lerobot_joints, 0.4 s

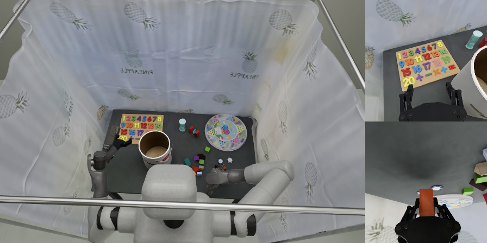R joints 78 46 -130 -116 -55 39 67, 362 -255 65, 50 -28 -82, 49 87 0, 29. L joints 7 24 -18 -116 -8 57 -32, 471 329 211, 79 -20 -58, -25 -97 -1, 72. Camera -121 -33 1366, 53 2 -85, 4 -100 0
{"right_j1.pos": 77.6, "right_j2.pos": 46.3, "right_j3.pos": -129.7, "right_j4.pos": -115.7, "right_j5.pos": -54.7, "right_j6.pos": 38.5, "right_j7.pos": 67.1, "right_grip.pos": 40, "left_j1.pos": 7.2, "left_j2.pos": 24.5, "left_j3.pos": -18.0, "left_j4.pos": -116.4, "left_j5.pos": -8.4, "left_j6.pos": 56.7, "left_j7.pos": -32.2, "left_grip.pos": 100}

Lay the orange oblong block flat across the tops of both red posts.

{"right_j1.pos": 78.4, "right_j2.pos": 45.4, "right_j3.pos": -126.7, "right_j4.pos": -114.5, "right_j5.pos": -49.7, "right_j6.pos": 36.8, "right_j7.pos": 68.9, "right_grip.pos": 20, "left_j1.pos": 7.2, "left_j2.pos": 24.5, "left_j3.pos": -18.0, "left_j4.pos": -116.4, "left_j5.pos": -8.4, "left_j6.pos": 56.7, "left_j7.pos": -32.2, "left_grip.pos": 100}
